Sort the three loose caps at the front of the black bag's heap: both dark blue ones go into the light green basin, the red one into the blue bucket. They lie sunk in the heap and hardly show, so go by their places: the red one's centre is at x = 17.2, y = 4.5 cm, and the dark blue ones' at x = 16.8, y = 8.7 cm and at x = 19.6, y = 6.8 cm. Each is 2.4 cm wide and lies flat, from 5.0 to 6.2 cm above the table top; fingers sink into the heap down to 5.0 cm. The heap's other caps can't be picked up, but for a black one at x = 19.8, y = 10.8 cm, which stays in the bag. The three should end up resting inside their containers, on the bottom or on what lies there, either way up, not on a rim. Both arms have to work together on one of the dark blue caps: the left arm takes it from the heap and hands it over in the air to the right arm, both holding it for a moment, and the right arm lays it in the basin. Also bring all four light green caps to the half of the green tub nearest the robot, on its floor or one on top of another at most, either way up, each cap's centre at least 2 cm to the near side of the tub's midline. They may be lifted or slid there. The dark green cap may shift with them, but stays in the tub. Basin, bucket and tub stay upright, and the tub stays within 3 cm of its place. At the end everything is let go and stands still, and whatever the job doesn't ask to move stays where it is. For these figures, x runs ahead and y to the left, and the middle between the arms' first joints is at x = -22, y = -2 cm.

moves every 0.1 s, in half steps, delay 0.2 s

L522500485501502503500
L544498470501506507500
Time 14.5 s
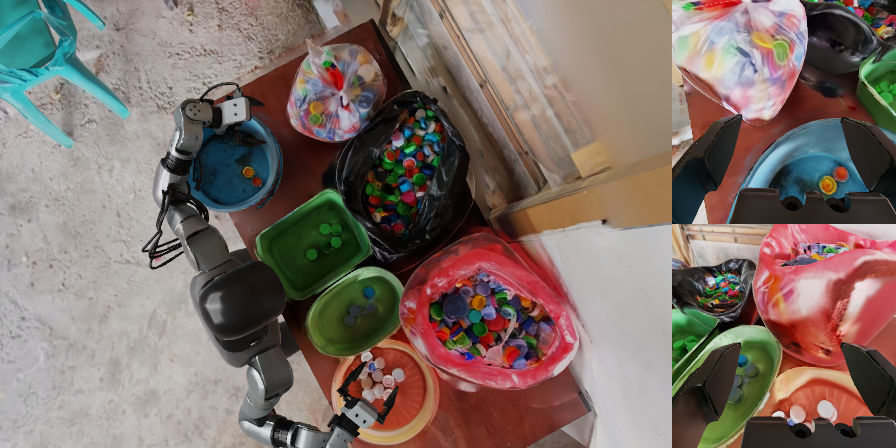C586 R527813188559525577578506438082e458815162 L460818329581559503506497400082e409807289

L578498447502512513489
L595500432500514516489
L611502420501516519486
L611508415499514522491e578476545
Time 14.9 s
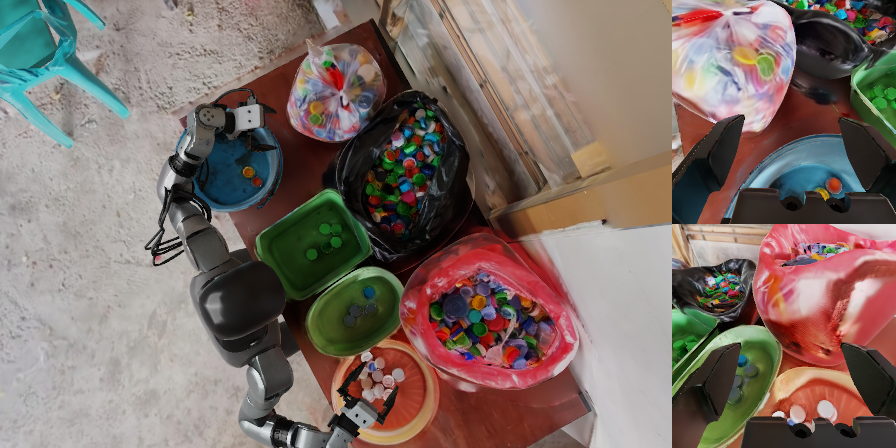C586 R527813188559525577578506438082e458815162 L470817324579561500501499400075e413806292

L609514414500514525487e599472544
L606522412498516529491
L604528416497514530488
L599536416495512534492
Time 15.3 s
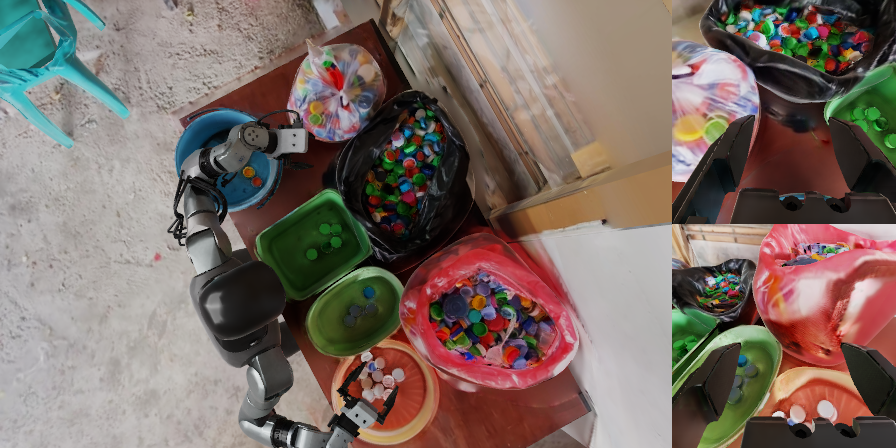C586 R527813188559525577578506438082e458815162 L492813310574567495492502400059e428802299

L592558430492496535490
L584576444493484533493
L568592469494468531493
L559588489498458529500
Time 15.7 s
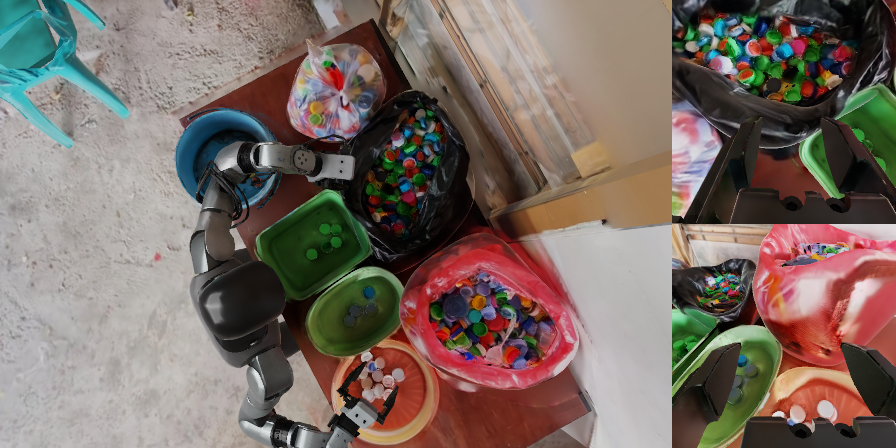C586 R527813188559525577578506438082e458815162 L511818297564577492488500401046e448796301

L553584504500452525495e561514465
L553578507502450522500e554504464
L544562511503458515500
L537548504501470510500
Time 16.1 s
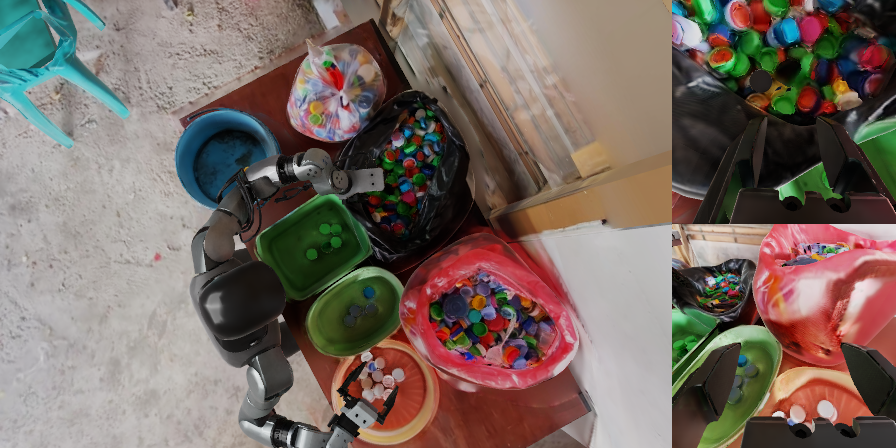C586 R527813188559525577578506438082e458815162 L521834294549587504512498401039e462801295

L521518512504482505500
L514502508504492500500
L510490503
L511486501
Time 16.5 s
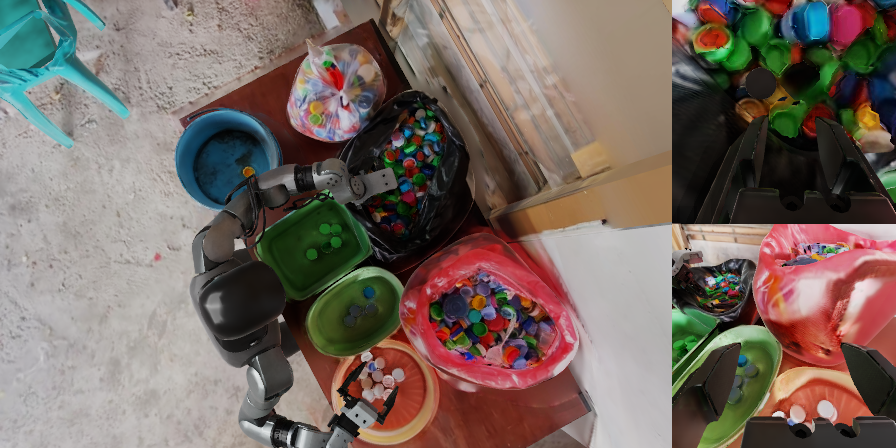C586 R527813188559525577578506438082e458815162 L525843295541591511529498404038e467801291

L510488499
L510488499
L510488499
L510488499
L510488499
L510488499
L508488498
L505492498
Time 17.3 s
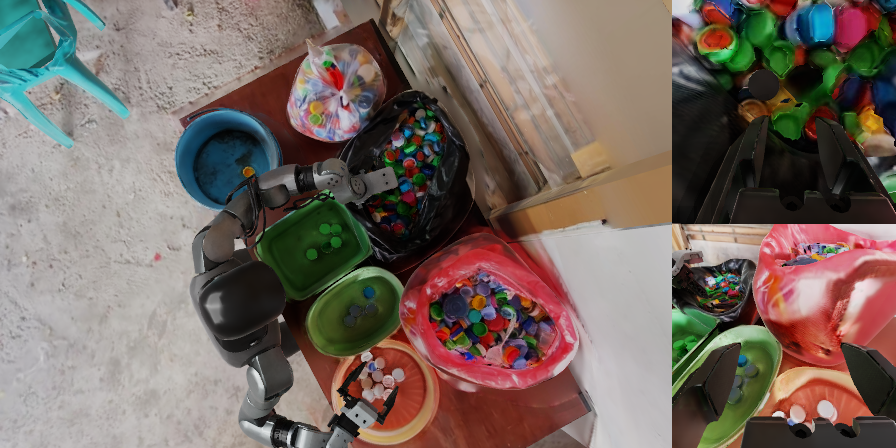C586 R527813188559525577578506438082e458815162 L525843295541590512530499405038e467801290

L503496499
L503496499
L503496499
L503496499
L503496499
hold
L503496499
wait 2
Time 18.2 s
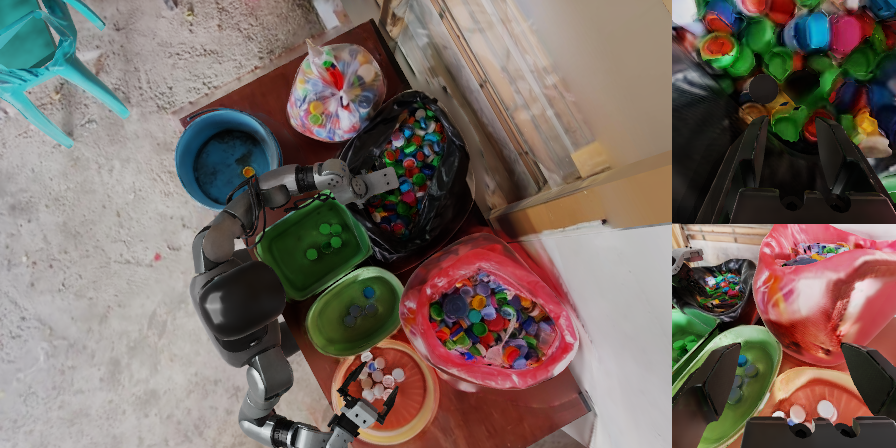C586 R527813188559525577578506438082e458815162 L526842295542590513530499404038e468801290

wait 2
L502516501
L503530502
L503540502
L500542504
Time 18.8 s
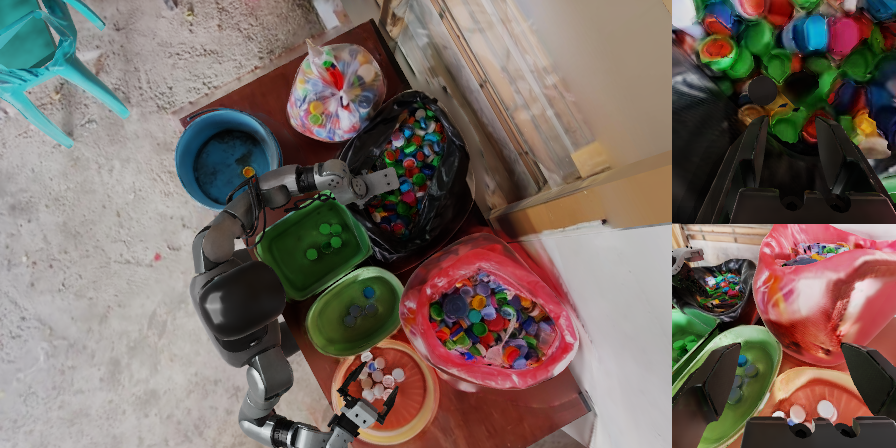C586 R527813188559525577578506438082e458815162 L527843295543590513529500404038e468801290

L498536503
L498532503
L497520501499500502462
L496510503499500502462
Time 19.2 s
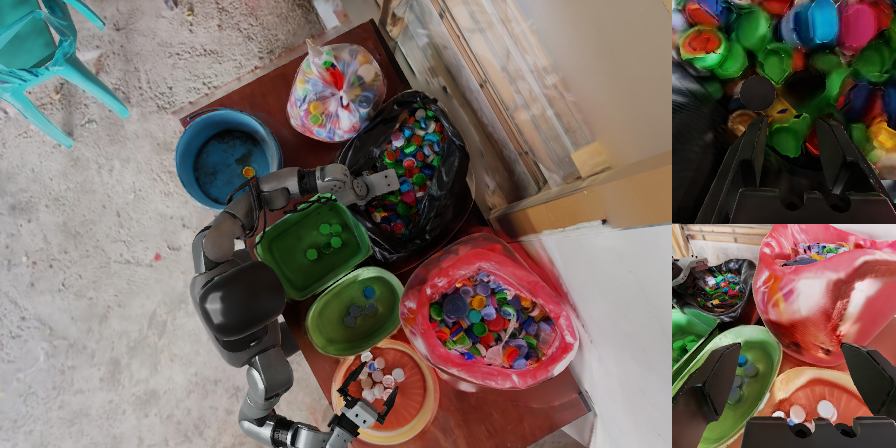C586 R527813188559525577578506438082e458815162 L527848295543589513529500404038e468803289

L496506503499500502476
L496506503499500502478
L495506502501498503478
L495506502502498501478
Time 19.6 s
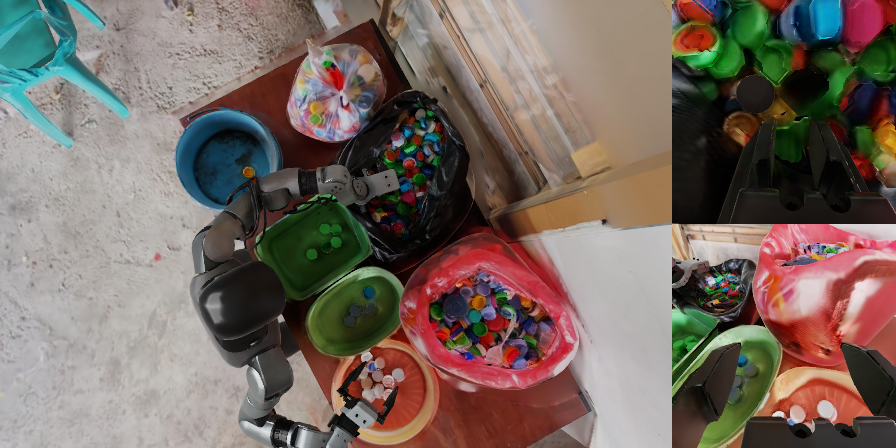C586 R527813188559525577578506438082e458815162 L528849295543589512529499404023e468803289

L495484502
L496462500498502499490
L495436497499512490490
L497420494503522479490
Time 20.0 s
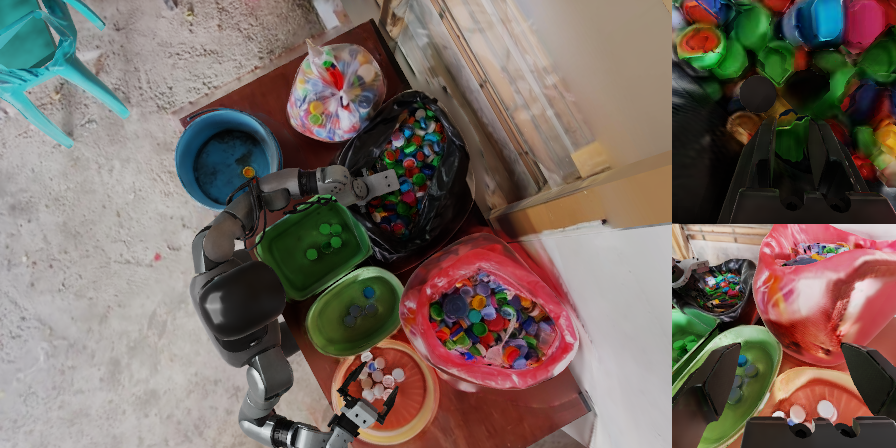C586 R527813188559525577578506438082e458815162 L527848296543589514529501404023e467803290

L495434493504524477490
L496458486501520482490
L499482490499512490490
L499492493497504496490
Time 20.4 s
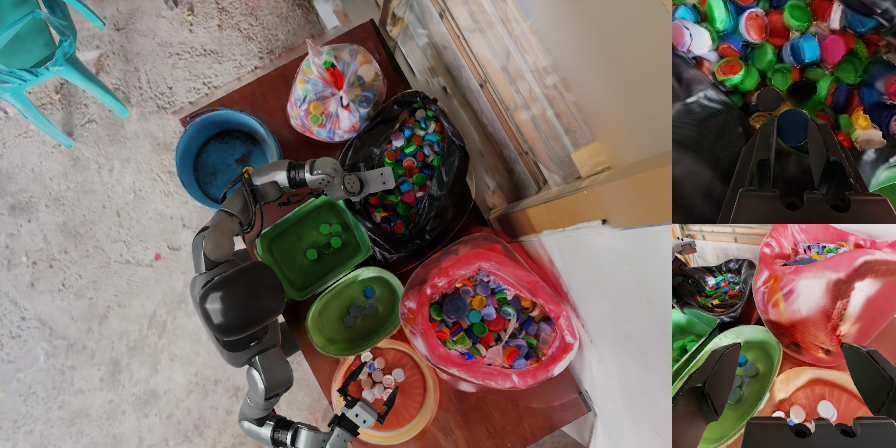C586 R527813188559525577578506438082e458815162 L527837296553584512519501402023e464801293

hold
hold
hold
hold
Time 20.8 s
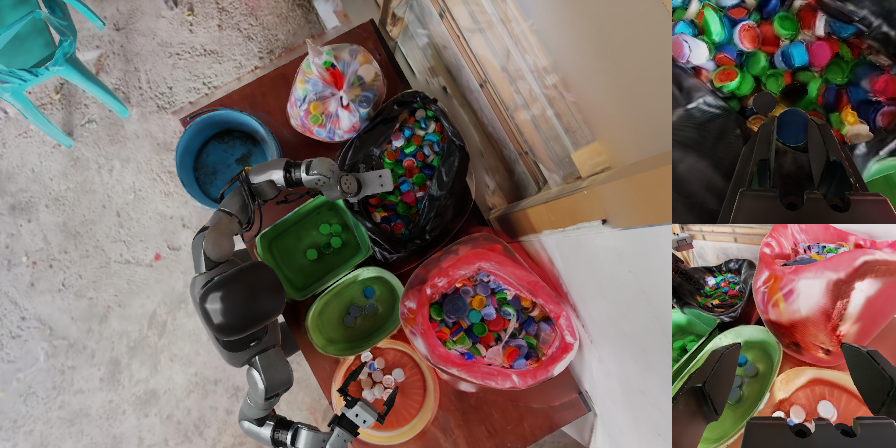C586 R527813188559525577578506438082e458815162 L527835295555583509515501401023e462801294

hold
L497504501
hold
hold
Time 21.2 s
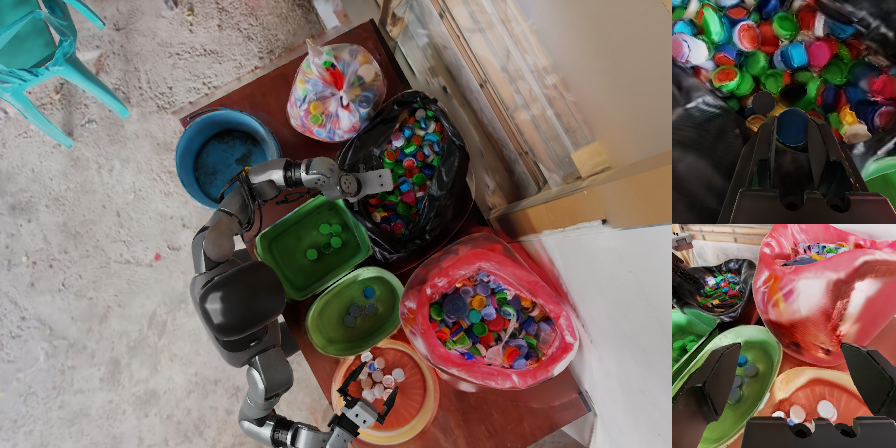C586 R527813188559525577578506438082e458815162 L527835295556583509516500401023e462801294

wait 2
L504496472500510500490
L507492442499518502490
L511486394500532504490
L514480364502542505490
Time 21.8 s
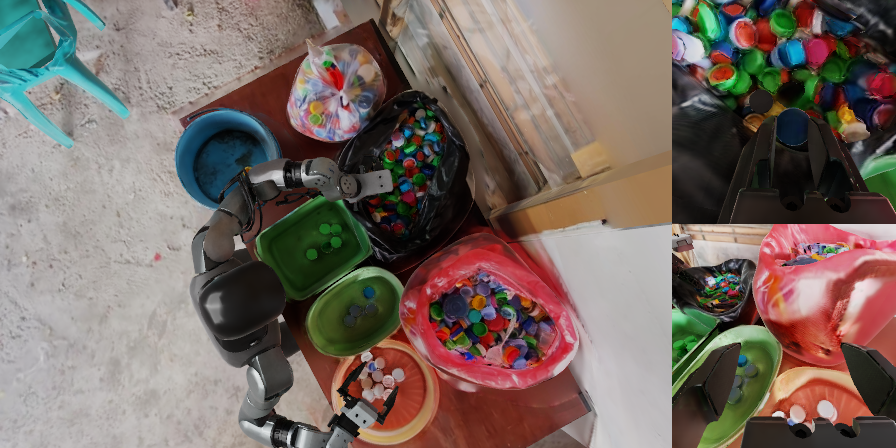C586 R527813188559525577578506438082e458815162 L527835293555583507513499401023e463801293

L509482345502550505490
L502490343503552506490
L487508346503554504490
L474524348502554501490
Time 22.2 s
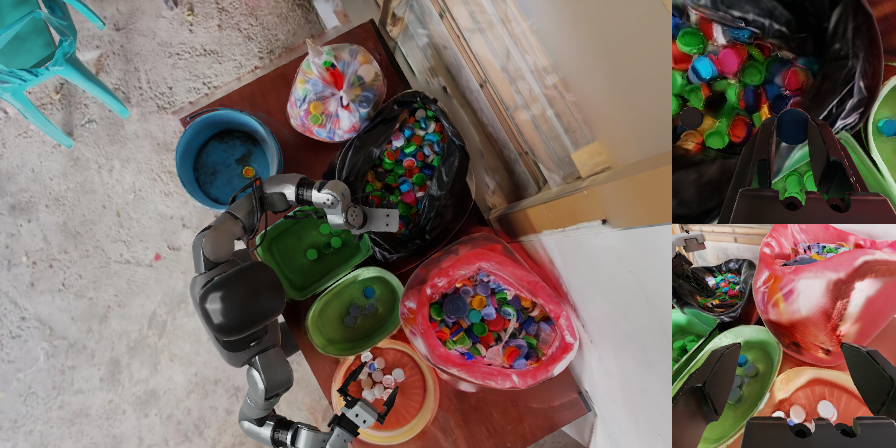C586 R527813188559525577578506438082e458815162 L529832269553584493489499401023e470802287

L462538355500556496490
L456546357499556493490
L450550364505554496490
L443552363507552499490e516512447
